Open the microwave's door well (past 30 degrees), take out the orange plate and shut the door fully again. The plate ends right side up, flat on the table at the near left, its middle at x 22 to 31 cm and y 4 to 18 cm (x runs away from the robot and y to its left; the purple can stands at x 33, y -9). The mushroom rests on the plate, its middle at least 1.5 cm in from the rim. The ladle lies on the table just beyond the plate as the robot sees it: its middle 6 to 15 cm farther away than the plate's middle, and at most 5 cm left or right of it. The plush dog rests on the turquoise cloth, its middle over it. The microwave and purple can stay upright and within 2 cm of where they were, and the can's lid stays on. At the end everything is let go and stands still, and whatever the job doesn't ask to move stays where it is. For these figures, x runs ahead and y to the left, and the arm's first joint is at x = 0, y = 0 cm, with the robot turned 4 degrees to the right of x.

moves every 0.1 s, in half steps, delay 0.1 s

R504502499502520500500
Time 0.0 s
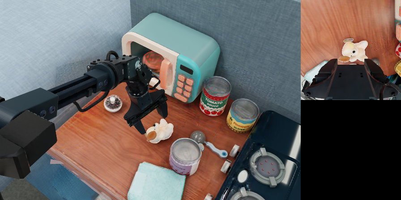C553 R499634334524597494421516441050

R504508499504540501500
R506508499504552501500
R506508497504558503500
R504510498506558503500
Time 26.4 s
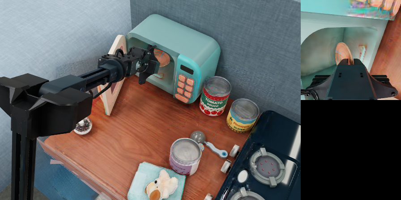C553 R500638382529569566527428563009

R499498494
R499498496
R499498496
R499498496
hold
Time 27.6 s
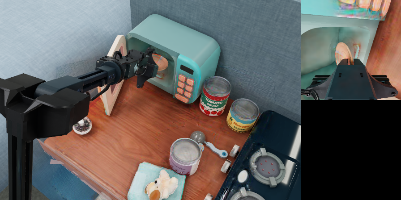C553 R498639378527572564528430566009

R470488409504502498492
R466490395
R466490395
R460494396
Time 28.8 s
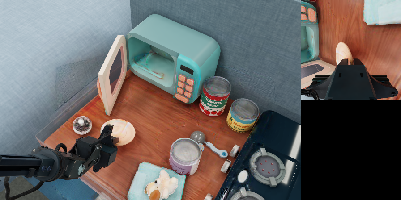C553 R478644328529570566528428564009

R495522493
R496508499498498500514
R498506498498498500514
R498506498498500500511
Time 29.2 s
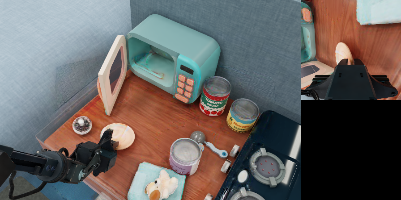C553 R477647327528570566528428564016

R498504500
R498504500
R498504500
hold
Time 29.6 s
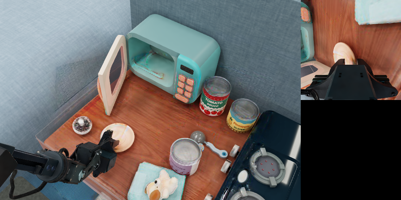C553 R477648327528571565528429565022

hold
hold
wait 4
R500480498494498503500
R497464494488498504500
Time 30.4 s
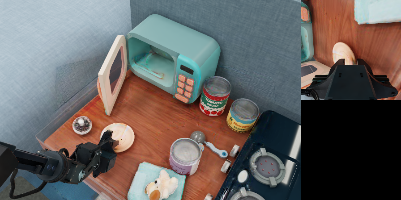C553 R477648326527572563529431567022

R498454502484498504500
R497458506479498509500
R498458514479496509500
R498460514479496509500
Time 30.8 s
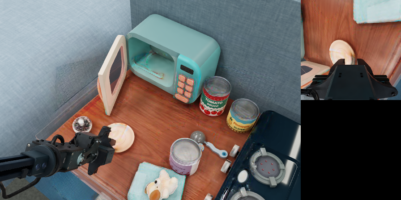C553 R475643324521584550532446578022

R484458520465492511478
R471456524449486511478
R448462549454472490490
R428474568464462470500
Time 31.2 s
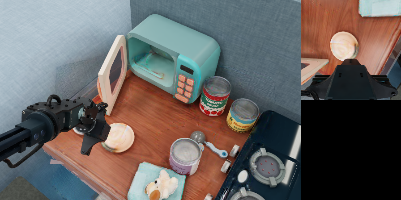C553 R471635328514596526530471591000

R425492574465460460500
R437498575466466456500
R462506580471472459500
R482510583475478465500
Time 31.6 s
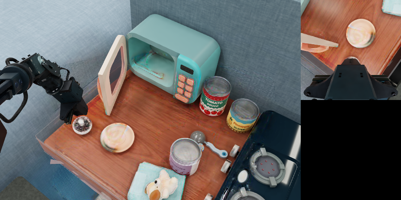C553 R460632342535593508504490599000

R509512573483488478500
R524512559493496491500
R525504539
R525500525
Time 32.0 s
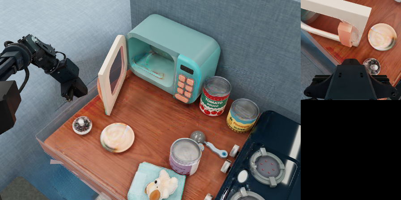C553 R460634355546589503495499600000

R518498512
R511498505
R508496501
R508494501
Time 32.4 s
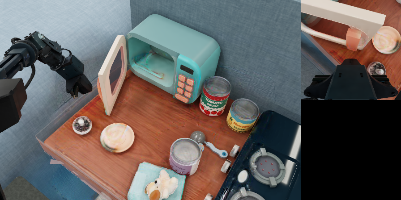C553 R462634358546589503495499600000

R508494501
R508494501
R506496501
R504498501
hold
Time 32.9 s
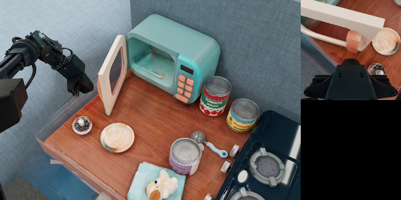C553 R463634358547588503496499600000

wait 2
R517494494502496502500
R535490487504490501500
R554490483504486499500
R564492480504482499500
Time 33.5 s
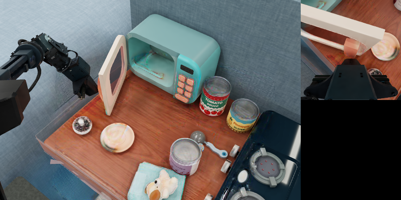C553 R467634356547588503490501600000

R570494483502480500500
R575496486502478500500
R574496495504478501500
R570498497502480502500
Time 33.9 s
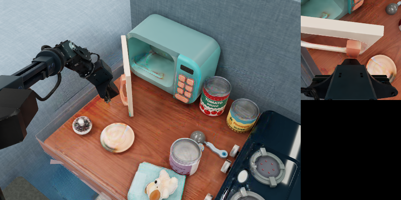C553 R480634354546588512472501596000

R569502505502480502500
R568508513501480504500
R567506522502478504500
R568504528504478501500
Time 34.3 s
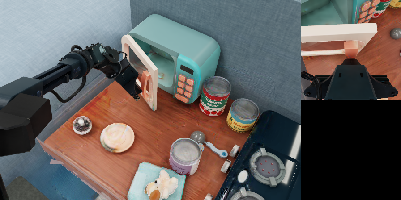C553 R493633356543588520454502589000

R551506522502486502500
R535504520502494502500
R525502519502494502500
R523504519502492502500
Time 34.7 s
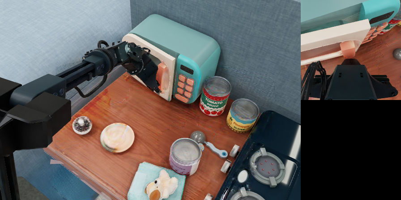C553 R502634360540588525444502583000

R516502514
R509502507
R501502506
hold
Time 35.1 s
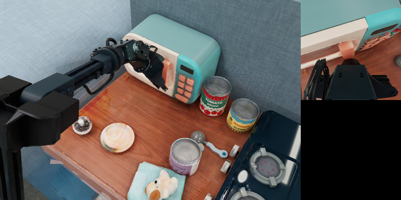C553 R504634362540588526442502581000

hold
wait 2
R487492474500492502540
R471488443498486502540
R484492440493482505539
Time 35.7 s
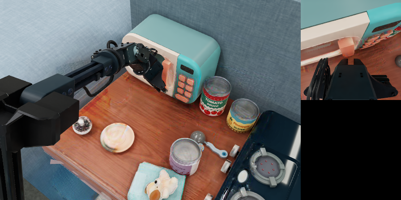C553 R503636360537589526439503579020

R505486459493476505519
R519494461489476505506
R519500461487476506500
R528504452481464508500
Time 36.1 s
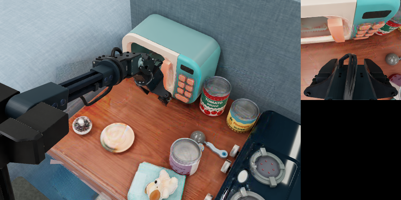C553 R503634352529592527424505565049

R537510443473450512500
R551506443474450513500
R556502448475452511500
R561504454475450511500
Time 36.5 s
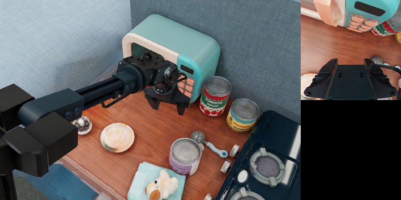C553 R510634343515597519405509529049

R559506458475450513500
R556506465477456511500
R550508467479464509500
R533508478483474506500
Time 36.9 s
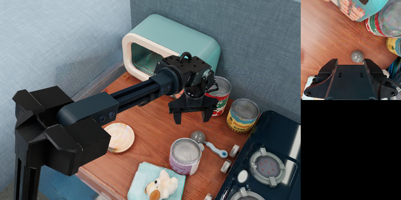C553 R521634336504600506400505491049

R522504485488484504500
R509504489492492503500
R501502494
R497500494
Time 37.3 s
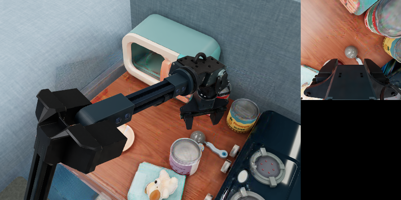C553 R525635334502600501402502481049

R497500494
R499500494
R498500496
hold
hold
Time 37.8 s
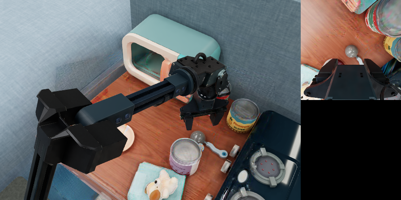C553 R525635333501600500402501481049

hold
R496524501
R494546503502500502500
R494562501
R494570501
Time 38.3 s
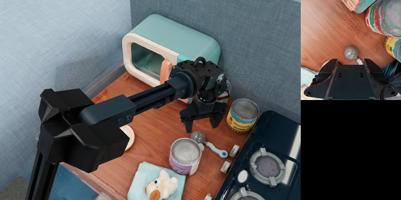C553 R525639333502600500402502481049

R496558501
R494548501
R496532501
R496518502
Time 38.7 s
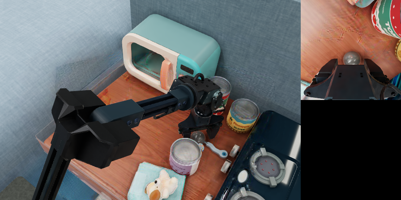C553 R525649333501600499402501481049

R498508500500500502460
R498504502500500502460
R498504500500500500465
R496504502502500500466
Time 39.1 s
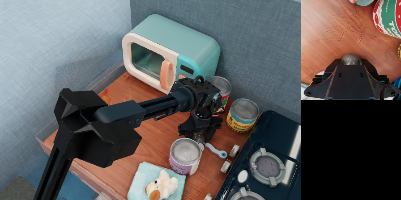C553 R525650333501600499402501481035

R496504502502500502466
R498504502500500500466
R491458511502502498490
R484412518
R488434516
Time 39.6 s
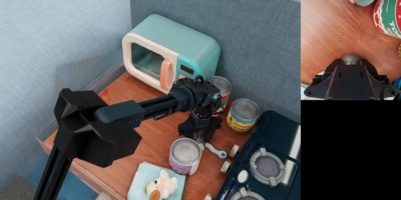C553 R524649333499600497402499482035

R498462514505498493490
R501488504
R500492502
R500494502
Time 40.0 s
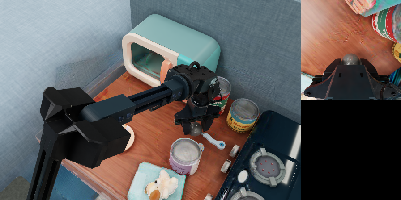C553 R523642335501600499402501481035

R500494502
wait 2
R475500513500498500490
R451506526500494500490
R429502543500490500490
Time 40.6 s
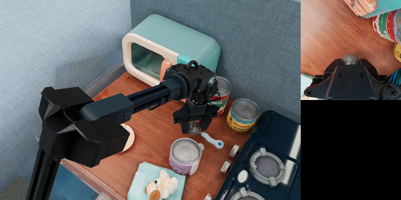C553 R521642336500600499402500482035

R414502553502488500490
R409500558502486500490
R408496556500486500490
R408502556498486500490
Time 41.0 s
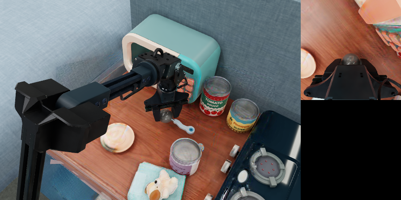C553 R505643346500600499403500476035

R408508552496486501490
R421518546500486500490
R435526543502488498490
R464538521
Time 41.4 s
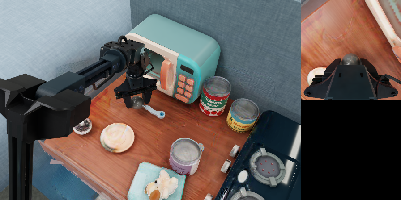C553 R488643355500600499405499469035

R484550504498496500490
R498538496
R501526494
R504514498498500500516
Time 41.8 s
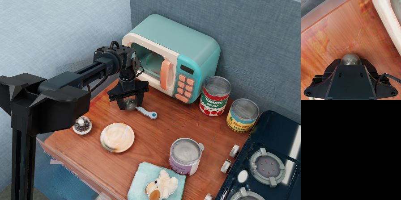C553 R485649358500600500406500467035

R502508498498500500516
R504506498498500500514
R502506498
R502506498
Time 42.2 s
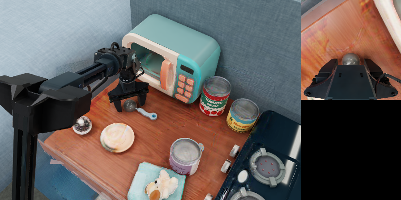C553 R485650358500600499406500467049

R502504498
R502502498
R502502500
hold
hold
